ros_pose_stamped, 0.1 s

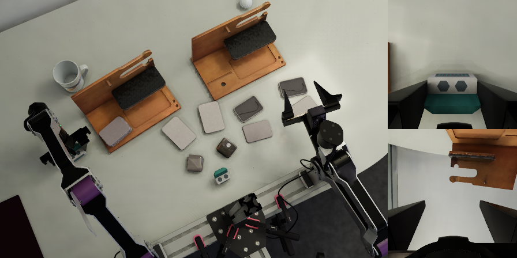R 234 -321 187, 98 -17 -14, 16 98 -11, 89. L 394 362 21, -19 -4 -98, -18 98 0, 59. Camera -22 148 1407, 23 -11 -97, -44 -90 0
right_pose: {position: {x: 0.2338, y: -0.3214, z: 0.1874}, orientation: {x: 0.025, y: 0.754, z: -0.092, w: 0.650}}
right_gripper: {position: 0.0888}
left_pose: {position: {x: 0.3936, y: 0.3624, z: 0.0215}, orientation: {x: 0.092, y: -0.991, z: 0.011, w: 0.099}}
left_gripper: {position: 0.0589}

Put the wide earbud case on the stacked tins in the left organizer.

right_pose: {position: {x: 0.2338, y: -0.3216, z: 0.1875}, orientation: {x: 0.025, y: 0.754, z: -0.092, w: 0.650}}
left_pose: {position: {x: 0.3925, y: 0.3622, z: 0.0320}, orientation: {x: 0.092, y: -0.991, z: 0.011, w: 0.099}}
left_gripper: {position: 0.0179}
